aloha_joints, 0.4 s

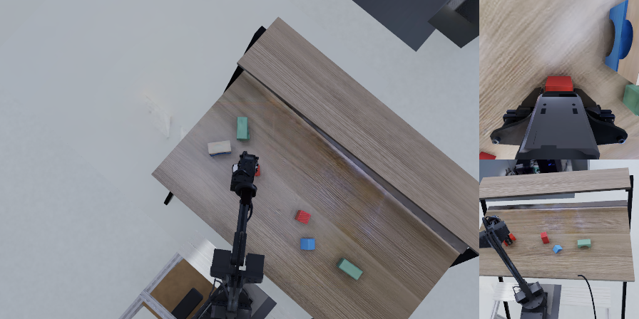R joints 32 28 9 1 54 -102, 301 194 20, 0 0 -100, 73 69 -1, 41. Camera 219 148 1184, 8 7 -99, 63 -78 0
[0.550, 0.481, 0.164, 0.011, 0.949, -1.780, 0.74]

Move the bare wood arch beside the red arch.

[0.545, 0.413, 0.125, 0.011, 1.011, -1.782, 0.99]
